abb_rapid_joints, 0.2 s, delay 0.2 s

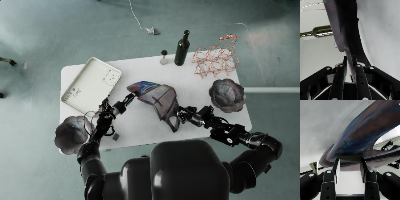R joints 28 -42 12 92 -106 -12 2, 354 -135 73, 60 65 -47, -57 76 31, 38. L joints -28 11 -45 -39 70 -26 -34, 477 118 75, 67 -72 -19, -3 23 -97, 15. Camera 74 49 1166, 31 -1 -95, -8 -100 -1
T_ROB_R: MoveAbsJ [28.0,-41.7,11.8,91.9,-105.8,-12.0,1.5], vmax, fine, tool0;
T_ROB_R: g_MoveTo 37.6;
T_ROB_L: MoveAbsJ [-28.1,10.6,-44.9,-39.4,70.0,-25.9,-34.4], vmax, fine, tool0;
T_ROB_L: g_MoveTo 14.7;

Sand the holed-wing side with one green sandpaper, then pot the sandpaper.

T_ROB_R: MoveAbsJ [29.9,-42.1,9.8,95.2,-112.1,-10.1,-1.3], vmax, fine, tool0;
T_ROB_R: g_MoveTo 0.0;
T_ROB_L: MoveAbsJ [-28.0,10.7,-44.3,-39.0,70.5,-25.9,-33.6], vmax, fine, tool0;
T_ROB_L: g_MoveTo 0.0;
